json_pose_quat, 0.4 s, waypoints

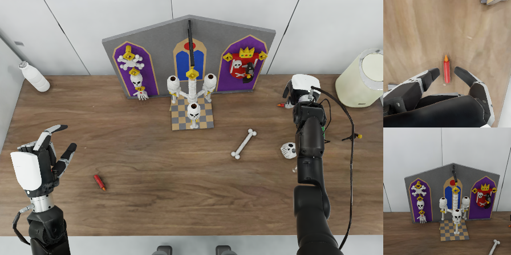R 616 -342 39, 1 0 -100, 100 -5 1, 24, tips -8 133 178, -5 177 172, -12 129 110, -34 125 105, -51 127 109. L 398 318 232, 75 -58 -32, 45 9 89, 50, tips 56 120 171, 51 191 164, 41 131 105, 62 128 97, 78 128 96. Camera 149 0 849, 41 0 -91, -1 -100 0
{"right": {"position": [0.616, -0.342, 0.039], "rotation": [0.005, 0.725, 0.688, 0.003], "gripper": 0.024, "thumb": [-0.008, 0.133, 0.178], "index": [-0.005, 0.177, 0.172], "middle": [-0.012, 0.129, 0.110], "ring": [-0.034, 0.125, 0.105], "little": [-0.051, 0.127, 0.109]}, "left": {"position": [0.398, 0.318, 0.232], "rotation": [0.562, 0.655, 0.480, 0.160], "gripper": 0.050, "thumb": [0.056, 0.120, 0.171], "index": [0.051, 0.191, 0.164], "middle": [0.041, 0.131, 0.105], "ring": [0.062, 0.128, 0.097], "little": [0.078, 0.128, 0.096]}}

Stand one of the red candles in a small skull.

{"right": {"position": [0.613, -0.342, 0.006], "rotation": [0.003, 0.725, 0.689, -0.006], "gripper": 0.023}, "left": {"position": [0.398, 0.318, 0.233], "rotation": [0.561, 0.655, 0.479, 0.160], "gripper": 0.056}}
